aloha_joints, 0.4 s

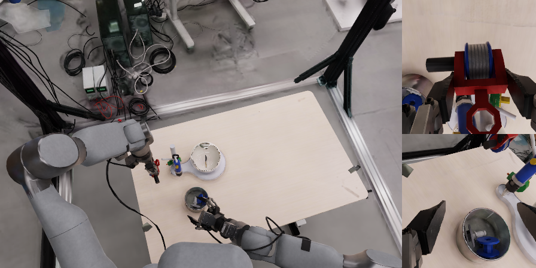R joints -28 30 -54 130 25 -23 11, 327 37 150, 49 68 -54, 87 -34 37, 78. L joints -58 -63 127 -92 91 -28 -28, 482 205 131, 1 -18 -98, 90 43 -7, 50. Camera 35 15 1315, 46 1 -89, 6 -100 2
[-1.007, -1.091, 2.222, -1.597, 1.591, -0.484, -0.493, 0.50, -0.483, 0.520, -0.941, 2.270, 0.439, -0.398, 0.193, 0.78]

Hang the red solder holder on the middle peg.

[-1.008, -1.123, 2.231, -1.531, 1.653, -0.446, -0.595, 0.09, -0.483, 0.520, -0.941, 2.270, 0.439, -0.398, 0.193, 0.79]
